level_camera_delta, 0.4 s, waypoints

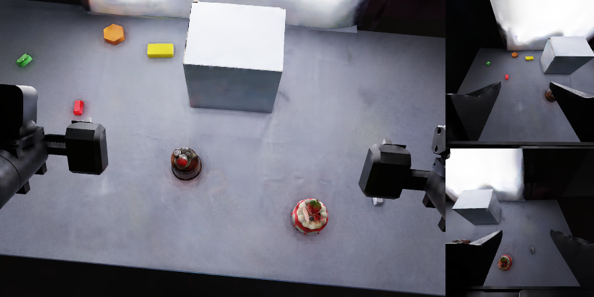R 262 460 183, 6 63 77, 100 2 -9, 86. L -234 471 227, 5 65 76, 100 2 -8, 86. Camera 747, 0 93 37, 100 0 0

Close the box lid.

done
